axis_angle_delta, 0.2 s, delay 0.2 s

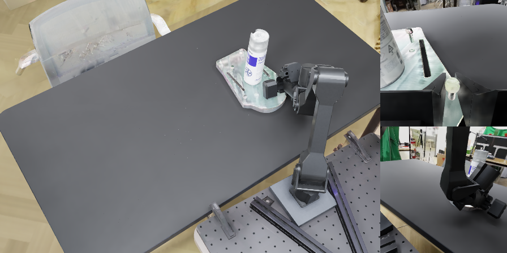R 409 -206 34, 90 -15 -42, -17 -99 -1, 8. Camera -347 573 1261, 49 -27 -83, -49 -87 0

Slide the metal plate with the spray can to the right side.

position: -0.8 -0.6 0.0; rotation: 0.00 0.05 -1.00 1.4; gripper: 0.0
